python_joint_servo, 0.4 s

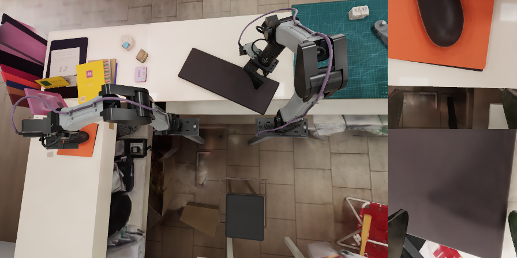R joints 13 99 59 -60 -23 -45, 204 -142 23, -25 34 -91, 78 -49 -40, 87. L joints 100 88 71 -31 6 3, -50 626 152, -1 67 -74, 100 5 4, 86. Camera -123 5 856, 13 16 -98, 3 -99 -16
right.servo_j([0.223, 1.728, 1.023, -1.049, -0.394, -0.791])
right.gripper.move(0.087)
left.servo_j([1.742, 1.535, 1.231, -0.534, 0.109, 0.061])
left.gripper.move(0.086)

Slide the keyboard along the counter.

right.servo_j([0.160, 1.610, 0.957, -1.053, -0.371, -1.012])
left.servo_j([1.632, 1.427, 1.126, -0.672, 0.067, -0.043])
left.gripper.move(0.087)
